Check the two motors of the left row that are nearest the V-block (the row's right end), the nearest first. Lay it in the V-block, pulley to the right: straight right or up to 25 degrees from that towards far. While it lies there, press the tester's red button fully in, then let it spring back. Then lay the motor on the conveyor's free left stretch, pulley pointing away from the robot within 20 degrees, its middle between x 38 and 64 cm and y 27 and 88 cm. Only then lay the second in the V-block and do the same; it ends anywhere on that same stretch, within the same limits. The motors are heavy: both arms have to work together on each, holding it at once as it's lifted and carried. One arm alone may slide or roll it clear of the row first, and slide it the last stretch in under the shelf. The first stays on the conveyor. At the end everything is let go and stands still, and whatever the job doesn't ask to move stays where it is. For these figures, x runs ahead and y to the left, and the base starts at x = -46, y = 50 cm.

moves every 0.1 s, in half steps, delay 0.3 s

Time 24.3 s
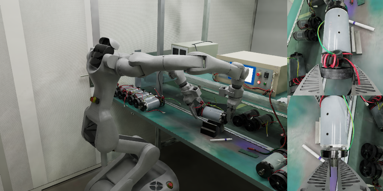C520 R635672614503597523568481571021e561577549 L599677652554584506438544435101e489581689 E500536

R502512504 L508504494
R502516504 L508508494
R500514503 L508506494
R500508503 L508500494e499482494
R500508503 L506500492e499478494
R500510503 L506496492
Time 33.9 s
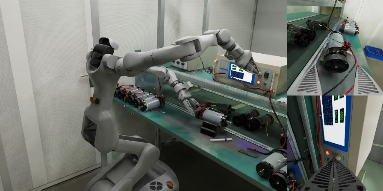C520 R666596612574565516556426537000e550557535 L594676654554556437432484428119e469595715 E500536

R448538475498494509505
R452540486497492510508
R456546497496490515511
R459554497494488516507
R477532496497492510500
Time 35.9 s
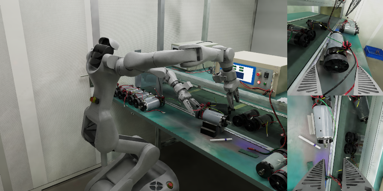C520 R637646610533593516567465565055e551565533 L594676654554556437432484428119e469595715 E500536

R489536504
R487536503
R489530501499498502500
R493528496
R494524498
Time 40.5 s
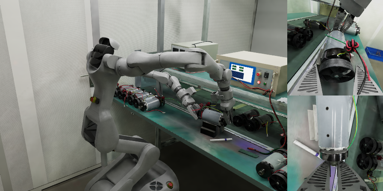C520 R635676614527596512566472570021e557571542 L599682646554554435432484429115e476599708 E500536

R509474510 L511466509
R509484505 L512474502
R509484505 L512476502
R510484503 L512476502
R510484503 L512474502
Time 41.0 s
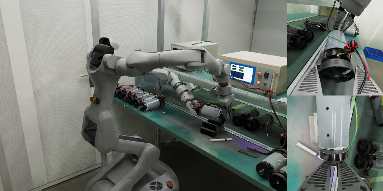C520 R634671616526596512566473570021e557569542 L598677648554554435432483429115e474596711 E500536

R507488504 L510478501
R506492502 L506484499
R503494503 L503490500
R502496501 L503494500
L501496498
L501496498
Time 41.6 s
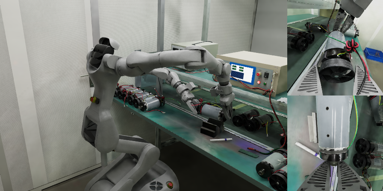C520 R635669616527595513566472569021e557568542 L599675649555553435432484429115e473596712 E500536

L500496497
hold
R496490515503498497490 L496490515504500498490
R492484532505498494490 L491484529507500495490
R489482554512496489490 L488484552512498489490
R488484568516496484490 L486488564518496484490
R487486572521494481490 L485490568521496481490
R485490571522494479490 L484494570522496479490
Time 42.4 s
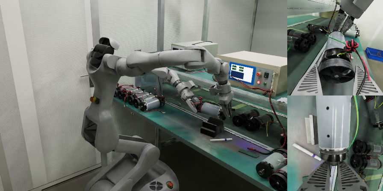C520 R634667620531594516565468569021e557568541 L599672653557553437432488428115e471594714 E500536

R484494572522494479490 L482498568524494481490
R484498572523494482490 L481500567524494481490
R480506571521492484490 L475504565524492484490e436512530
R478508573521490484490 L472504565523490485490e436514527
R480510549515492492490 L474510541515492492490
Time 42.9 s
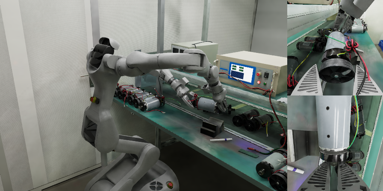C520 R633664638545583533554445564021e555572538 L596669670569553450436513425115e458593724 E500536

R478514549512490495490 L471512541515492494490
R477512565516488493490e510504516 L469510552519488493490
R476514560515490494490e512502517 L469512550518490494490
R473520558514488496490 L464516546515490497490
R473520566515486497490 L462514552517486498490
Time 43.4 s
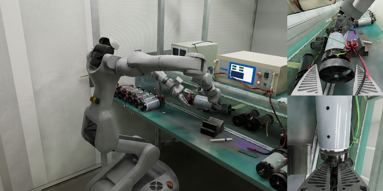C520 R630665654551571549543430557021e556576538 L591669683578552464444532423115e446594730 E500536

R473520561513488497490 L463514547517486498490
R470522561513488500490 L462516546516486500490e459510505
R469522565513486500490 L459516549516486500490e458512504
R469520560513486500490 L461516543514486502490
R467524558512486502490 L461516543513486503490
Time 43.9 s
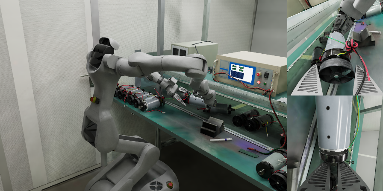C520 R625668669548562562535422552021e559579544 L584670694582553480453543423115e436593733 E500536

R469522565513486503490 L460512548514486502490
R470520561510488503490 L464510543514488502490
R470522561509488505490 L464512543512488505490
R469522565509488505490e509534536 L464512546512486505490
R471518559510488503490e506534531 L467510543510488503490
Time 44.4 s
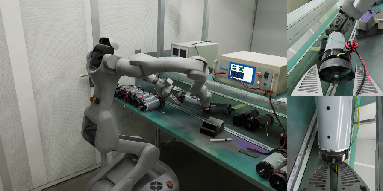C520 R619673684540555573529417547021e562583551 L575672705583555495462550422115e428593734 E500536

R470520558507488504490 L467510543509488505490e478508498
R469522565505488507490 L466512547508486506490e478510498
R474516562506490505490 L470510545509488505490
R471522559502490507490 L470514545505488507490
R472520565501488508490 L469512550502488507490
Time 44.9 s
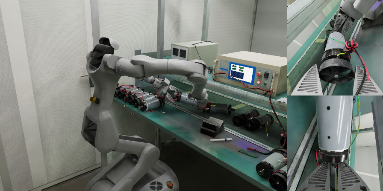C520 R613678699531552580527415545021e564589561 L568674715581558508468554422114e424593734 E500536

R476514563502490507490e496534546 L475508549503488505490
R477520562501490506490e493540549 L478514549502488507490
R479528560499490507490 L479520550501488508490
R480526559499490507490 L480518549502490507490
R486512535501496506490 L489508532505494504490
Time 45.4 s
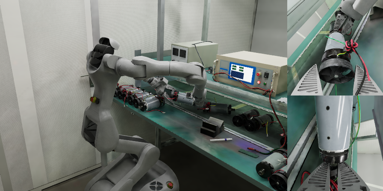C520 R609682715521553582527416547021e565595574 L562676725577562516474553419114e421592735 E500536

R494514526501498506490 L497512526503496503490
R498518527 L501516527503496503490
R498518527502498504490 L501516527503496503490
R496516520 L499516523
R496512517500498503490 L499514520503498503490
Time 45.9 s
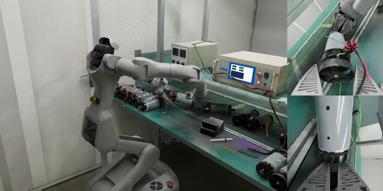C520 R607688725514555582527418550021e563602585 L559679732573566520477551417114e422592735 E500536

R495506512 L498508514
R496506507 L501508511e501514496
R498506506 L502508510e501516496
R498508506 L501512508
R498508506 L499512510
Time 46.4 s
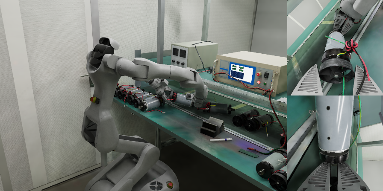C520 R607692729513556582527418551021e560607591 L560682736571567521477550416114e423593734 E500536

R499506507 L502508510
R501506506 L502508510
R497504503 L501508508
L501504506
R496498502 L498502506
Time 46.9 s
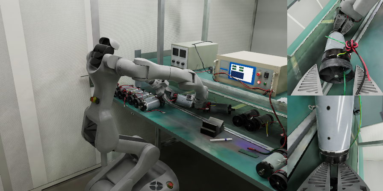C520 R608694730512556582527418551021e559610593 L561684737571567521477550416114e424595734 E500536

R496496502 L498500506
R496496502 L498500506
R496496502 L498500506
R496494502 L498500506
R496494502 L499498504
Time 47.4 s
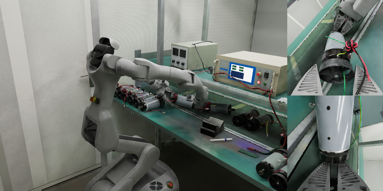C520 R608695730513556582527419551021e558611594 L561685737571567521477550416114e424596734 E500536

R496494502 L500498503
R496494502 L500496503
R496494502 L500496503
R497494503e494506501 L499496504
R497494503e493506502 L499496504
R496496502
R494498501
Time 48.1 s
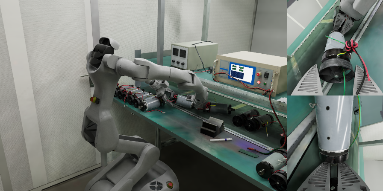C520 R608695730513556582528419551021e558611594 L561686737571567521477551417114e424596734 E500536

R494498501
R494498501500498500528
R496498502500498500528
R497500497500498500519
R498510490
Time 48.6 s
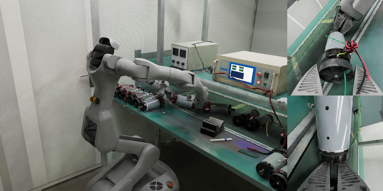C520 R608694730512555582528418550025e558612594 L561685737571567522477551417114e424596734 E500536

R499510492
R499508492
R497506495
R502486473498500499507
R508468447498500499507
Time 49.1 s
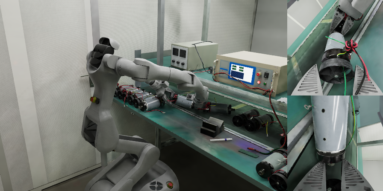C520 R608693731512554583528418550048e558611593 L561685737571567522477551417113e424596734 E500536

R523448438
R514444439500504500500 L498500499497496500490
R500444440496508502500 L498502496494494501490
R495444441495508503500 L497504495494492501490
R491440443493510505500 L496504492493490499490
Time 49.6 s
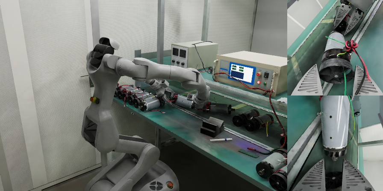C520 R607690721511556582528419552054e562604583 L561685737571567522477551417113e424596734 E500536

R486444444492510504500 L498506490490488499490
R484442447492510504500e494468432 L497506487488488498490
R481448445492512506500e490478434 L499506486487488497490
R479458438491512505500 L497506485488488495490
R476460438491512505500 L499506483488488495490
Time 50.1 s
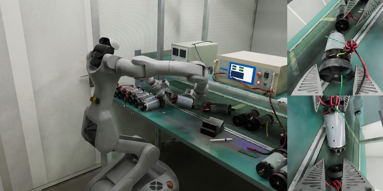C520 R602680707512563577535425556054e565592567 L560686736569569523485544412113e425598733 E500536

R474464441491512505500 L500506482487486494490
R472468440489512507500 L501506480487486494490
R469472440489512507500 L501506480488488493490
R469474440489512507500 L502504478488488493490
R468478439489512507500e481498458 L504502477489486491490
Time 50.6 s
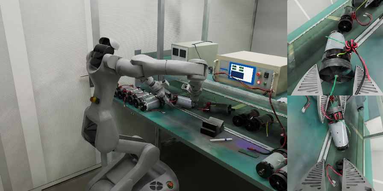C520 R594673692515571569544433560054e563587553 L560688733569569523497535406113e424602732 E500536

R466478438489512507500e479500459 L505500475488486490490
R466482438489512507500 L506500477489488488490
R466482438489512507500 L506498477491488489490
R465484436488512508500 L505498475491486489490
R463486438488512508505 L506498477490486487490e490538484
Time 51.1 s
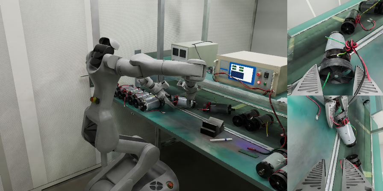C520 R584669676516579559553443562054e559585544 L560689729571566526511526404113e423608730 E500536

R463486438489512507505 L504502477492488488490e490540481
R463486438489512507500 L502506476492488488490
R463488438488512508500 L505504475492486488490
R463488438488512508500 L506502474495486488490
R460490438489512507500 L508500475495488488490
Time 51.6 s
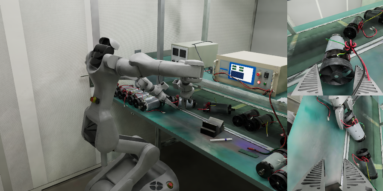C520 R574667660515586548562454563057e555584537 L561689725573561530524518405113e421616727 E500536

R460490438488512505500 L506500477495488488490
R459492437486510507500 L506502477496488486490
R460490438488510508500 L508504475496486486490e497554463
R464490441489512507500 L505506475497488487490e498558459
R468492447491510505500 L505506475496490489490
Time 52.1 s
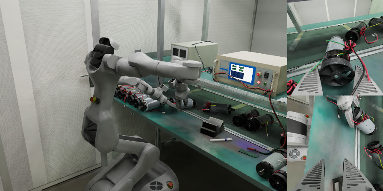C520 R564666644513592536571465561058e552584534 L563689721575555537537510408113e421624723 E500536

R475492458492508504500 L504508480496490492490
R479494466495506503500 L505504481498492493490
R482494472495506503500 L503502484500496494490e496534468
R495490488 L505502481499492489490e494546454
R501494496 L506510474499488489490
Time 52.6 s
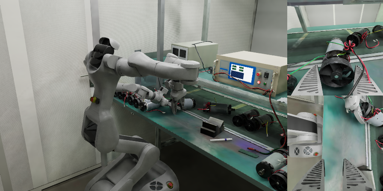C520 R555665631511596526577475559058e551584532 L564690717576548544548505412112e422635715 E500536

L505510475498490490490
L507506480499492492490e500540450
Re494486495 L505504481501492493490e495542444
Re494482495 L503508481498496496490
R511482512 L503506487
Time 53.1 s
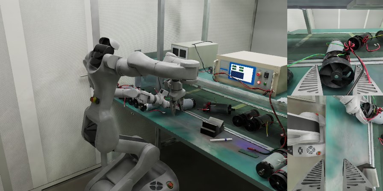C520 R554665629510596525578477558058e550583531 L566691715576541551555501417112e423643706 E500536

L505502491e492518472
R495504496 L508498494e490522465
R495504496 L506504490
Re494476495 L506506490
Re494472495 L506504492
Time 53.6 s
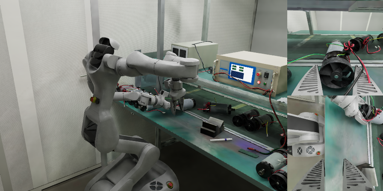C520 R554664629510596525579477557058e550581531 L567691715575539553558500419112e422649699 E500536

R515482510504500495500 L506500492e495512478
R500500500 L500500500500500500490
R500500500 L500500500
L501502498
R495504496
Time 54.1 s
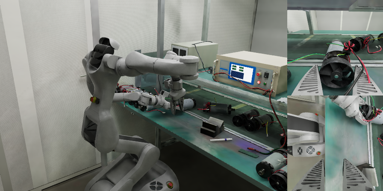C520 R554664629510596525579477557058e550578531 L567691715575539554558500419111e421651695 E500536

R494504495 L503498497
R494504495 L503496497e502494510
R494504495 L503496497e502494510
R494504495 L503496500
L501496498
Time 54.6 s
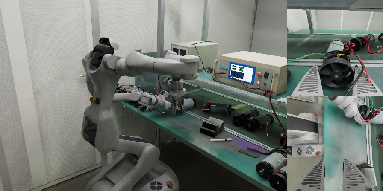C520 R555663630511596525579476557058e550578531 L567692715574540554559500419111e421652694 E500536

L503496497
L503496497
L503496497
L503496497
L503496497 B505500500
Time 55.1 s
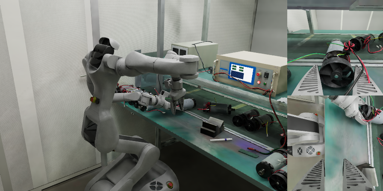C520 R554664629510596525579477557058e550577531 L567692715574540554559500419111e422651695 E500536

L503496497 B510499500
L503496497 B515499500
L503496497 B519499500
L503496497 B522499500
L500500500 B480501500
R500500500 L500500500500500500490 B476502500
B474502500
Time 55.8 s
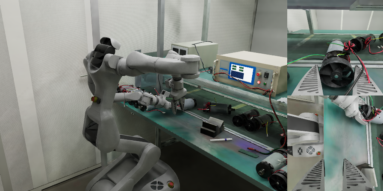C520 R556664631510596525579477557058e552577532 L569692716574540554559500419111e423651696 E500536

L503496497 B474502500
L505498494 B479501500
L508496491 B486501500
L509494486 B492501501
L509496486 B495501501
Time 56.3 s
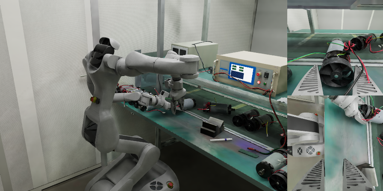C520 R554664629510596525579477557058e550577531 L566693716573540555560500420110e422651695 E500536

L507496488
L507498488
L506498487
L506498487
L504498485
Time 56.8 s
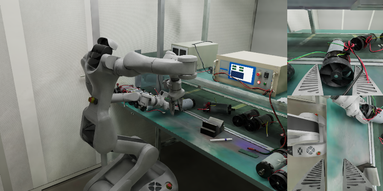C520 R552664628510596525579477557058e548577530 L565692716573540555560501420109e420651693 E500536

L504498485
L506498487
L506498487
L504498485
L503500487
L503500490
L505496491
L506494492
L511492493
L511488496e499514473
L508490496e496514473
L500500500500500500490 B500500500
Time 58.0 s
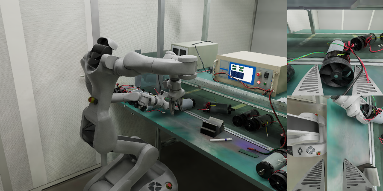C520 R552664628510596525579477557058e548577530 L565692716573540555560501420109e420651693 E500536

L500500500
L497500497
L494500498
L494500498
L497500497
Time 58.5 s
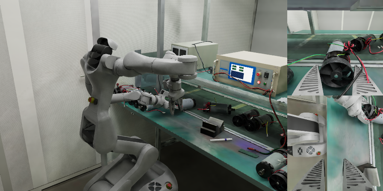C520 R552664628510596525579477557058e548577530 L566691716573540555560501420108e420653690 E500536

Le499496507
Le499496507
B504500500
B508499500
B508499500
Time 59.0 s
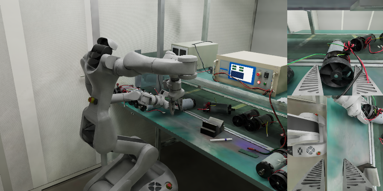C520 R552664628510596525579477557058e548577530 L566691716573540555559501420108e420653690 E500536

B507499500
L500496503 B505499500
L502496504
L502496504
L502496504
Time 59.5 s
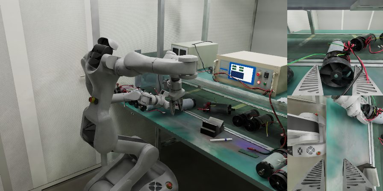C520 R553664628510596525579477557058e549577530 L566691716573540555560501420108e421652691 E500536

L502496504
L502496504 B508499500
L502496504 B513499500
L502496504 B518499500
L500496503 B521498499
L502494504 B522498499
L503494505 B523498499
L504494508 B520498499
L504494508 B525498499
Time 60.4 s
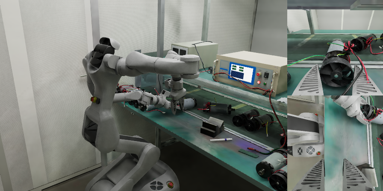C520 R555664630510596525579477557058e551577532 L568691717573541555559501420108e423653693 E500536

L502494507 B525498499
L500494506 B524498500
L505492509 B525498499
L507490514 B523498499
L510488519e508496506 B522498499
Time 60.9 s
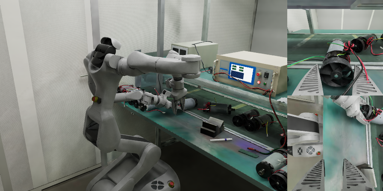C520 R557664632510596525579477557058e553577533 L570692718573541554559501419108e424653694 E500536

L513486522e509494508 B524498499
L509484518 B524498499
L512482520e508496506 B524497499
L508484515 B523498499
L510482516e508496506 B522498499
